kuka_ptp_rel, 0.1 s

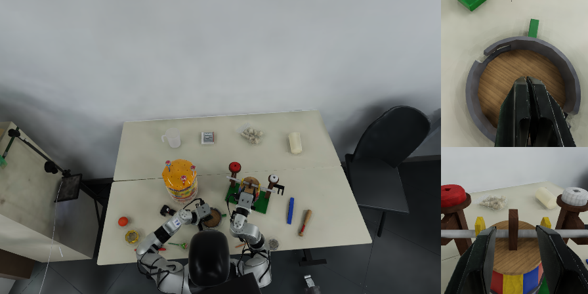R joints -40 -16 6 -49 65 63 -91, 323 -157 214, 92 -38 -9, -38 -93 0, 32. L joints -50 49 -43 -14 -37 44 -32, 275 11 25, 20 -73 -66, -96 -29 2, 0. Camera -106 -13 1159, 57 -3 -82, -5 -100 0

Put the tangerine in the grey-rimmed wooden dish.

R: PTP_REL {A1 0.11, A2 -0.21, A3 -0.49, A4 -0.27, A5 0.07, A6 0.44, A7 0.26}
R: GRIP(32.7)
